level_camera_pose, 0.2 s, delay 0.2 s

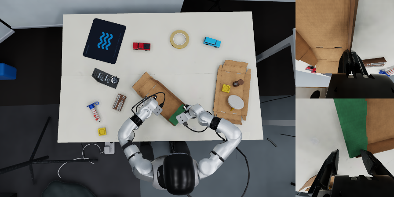R 222 1162 50, -9 100 1, -55 -6 83, 53. L -14 1181 116, -18 96 20, -67 3 -75, 2. Camera 1222, 0 99 11, 100 0 0
R556791263491600501445494583053 L496795279482596520433503425002

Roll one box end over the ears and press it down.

R557793262483597516430476568052 L496795279482596520433503426000
